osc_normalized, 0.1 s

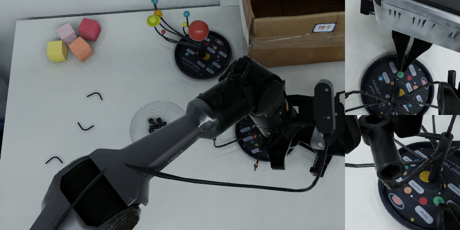R 355 -159 16, 31 79 -52, 93 -36 0, 0. L 311 -136 111, 0 -31 -95, -100 7 -2, 9. Camera 20 -23 884, 40 11 -91, 2 -99 -11

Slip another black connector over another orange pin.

[0.000, 0.002, -0.001, 0.000, 0.000, 0.000, 1.00, 0.001, 0.000, -0.002, 0.000, 0.000, 0.000, 1.00]
